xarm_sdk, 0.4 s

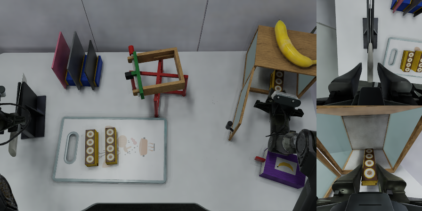R 478 -379 61, 93 -20 -32, -21 -98 -2, 33. L 303 455 166, 9 4 -100, 12 -99 -3, 41. Camera 5 4 999, 41 2 -91, 2 -100 -2
right.set_servo_cartesian([478.3, -379.1, 61.0, -177.0, -71.2, -15.1])
right.set_gripper_position(282)
left.set_servo_cartesian([302.5, 454.9, 165.9, -178.3, -5.1, 6.8])
left.set_gripper_position(352)

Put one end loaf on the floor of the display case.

right.set_servo_cartesian([527.6, -384.8, 52.0, -179.0, -69.5, -12.7])
right.set_gripper_position(267)
left.set_servo_cartesian([300.0, 453.3, 181.0, -177.6, -7.5, 6.7])
left.set_gripper_position(360)
